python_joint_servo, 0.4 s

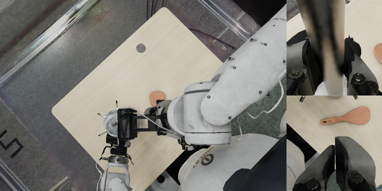R joints 45 -65 -4 -117 36 42 67, 290 23 478, 24 26 -93, 75 -66 0, 0. L joints 104 -71 -81 -106 86 -35 5, 364 95 201, 64 -75 -17, -76 -64 -5, 16. Camera 298 52 1082, 9 -9 -99, -69 -72 0
right.servo_j([0.782, -1.140, -0.062, -2.038, 0.635, 0.738, 1.174])
right.gripper.move(0.000)
left.servo_j([1.814, -1.233, -1.407, -1.856, 1.503, -0.610, 0.087])
left.gripper.move(0.016)

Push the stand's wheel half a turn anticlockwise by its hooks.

right.servo_j([0.773, -1.378, -0.067, -1.881, 0.695, 0.781, 1.101])
left.servo_j([1.890, -1.197, -1.439, -1.868, 1.520, -0.604, 0.156])
left.gripper.move(0.000)
